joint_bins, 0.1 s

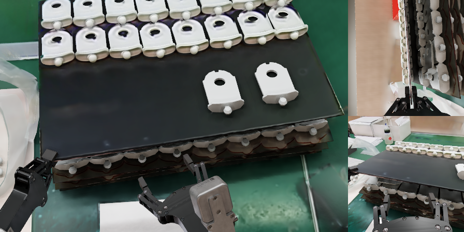R joints -16 19 -45 -114 10 11 -26, 370 22 150, 89 38 -25, 39 -92 -2, 70. L joints 24 15 -8 -104 71 -34 -4, 420 201 140, 86 -47 -17, -20 0 -98, 4. Camera 118 40 905, 42 -5 -91, -11 -99 0

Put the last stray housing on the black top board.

136 122 124 145 125 116 133 254 128 128 128 128 128 128 128 0
